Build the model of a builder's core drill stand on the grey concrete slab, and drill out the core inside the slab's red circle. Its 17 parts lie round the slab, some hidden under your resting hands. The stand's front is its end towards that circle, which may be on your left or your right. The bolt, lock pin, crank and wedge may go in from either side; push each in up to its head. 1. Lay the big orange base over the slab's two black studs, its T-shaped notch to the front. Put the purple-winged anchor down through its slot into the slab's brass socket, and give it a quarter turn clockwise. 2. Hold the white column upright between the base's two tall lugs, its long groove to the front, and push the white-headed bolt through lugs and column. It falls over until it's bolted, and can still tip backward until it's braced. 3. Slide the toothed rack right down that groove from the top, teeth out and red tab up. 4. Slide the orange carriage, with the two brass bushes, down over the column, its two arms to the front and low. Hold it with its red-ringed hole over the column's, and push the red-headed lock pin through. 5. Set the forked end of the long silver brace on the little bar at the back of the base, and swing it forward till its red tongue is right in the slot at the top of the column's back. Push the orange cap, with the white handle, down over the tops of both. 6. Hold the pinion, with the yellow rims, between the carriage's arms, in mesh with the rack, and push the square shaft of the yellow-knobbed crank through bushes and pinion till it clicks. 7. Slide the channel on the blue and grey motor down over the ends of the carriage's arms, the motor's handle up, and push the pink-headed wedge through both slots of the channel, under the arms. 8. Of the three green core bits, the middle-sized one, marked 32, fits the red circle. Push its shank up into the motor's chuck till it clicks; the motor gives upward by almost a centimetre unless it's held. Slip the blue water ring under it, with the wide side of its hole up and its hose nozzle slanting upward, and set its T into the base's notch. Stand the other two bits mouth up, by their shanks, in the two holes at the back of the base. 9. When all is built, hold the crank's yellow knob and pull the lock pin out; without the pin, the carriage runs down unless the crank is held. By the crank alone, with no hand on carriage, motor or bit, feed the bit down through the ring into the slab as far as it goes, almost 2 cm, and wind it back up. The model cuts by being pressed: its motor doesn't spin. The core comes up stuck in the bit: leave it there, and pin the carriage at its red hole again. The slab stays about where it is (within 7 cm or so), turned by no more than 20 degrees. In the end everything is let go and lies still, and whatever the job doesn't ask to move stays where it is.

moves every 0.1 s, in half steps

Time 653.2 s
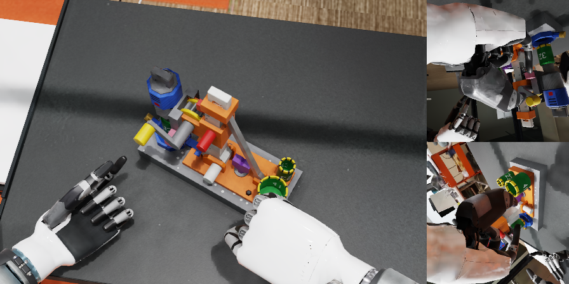C566 R515655290489586549406474524035e570597232 L470658314563450560478415452037e430637236

hold
hold
hold
hold
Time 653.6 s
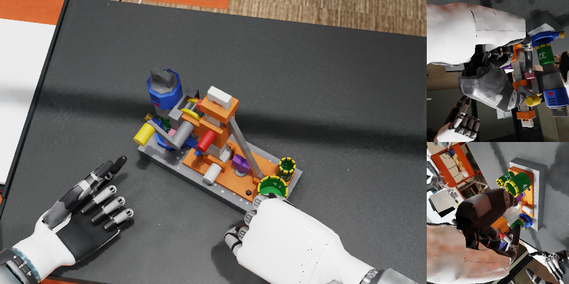C566 R515655290489586549406474524035e570597232 L470658314563450560478415452037e430637236

hold
hold
hold
